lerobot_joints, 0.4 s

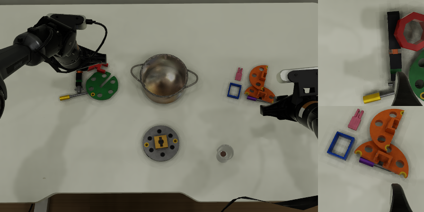R joints -2 100 -29 -26 -15 18, 336 -297 111, 58 9 -81, 14 -99 0, 41. L joints -15 119 -76 13 37 -26, 424 217 97, 24 5 -97, 0 -100 -5, 26. Camera 6 -3 885, 37 1 -93, 3 -100 0
{"right_j1.pos": -2.1, "right_j2.pos": 100.4, "right_j3.pos": -29.0, "right_j4.pos": -26.5, "right_j5.pos": -14.8, "right_j6.pos": 17.5, "right_grip.pos": 41, "left_j1.pos": -14.7, "left_j2.pos": 119.4, "left_j3.pos": -76.1, "left_j4.pos": 13.4, "left_j5.pos": 37.4, "left_j6.pos": -25.6, "left_grip.pos": 26}

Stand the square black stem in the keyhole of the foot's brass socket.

{"right_j1.pos": -2.1, "right_j2.pos": 100.4, "right_j3.pos": -29.0, "right_j4.pos": -26.5, "right_j5.pos": -14.8, "right_j6.pos": 17.5, "right_grip.pos": 40, "left_j1.pos": -9.8, "left_j2.pos": 130.2, "left_j3.pos": -91.1, "left_j4.pos": 1.7, "left_j5.pos": 52.8, "left_j6.pos": -16.9, "left_grip.pos": 26}
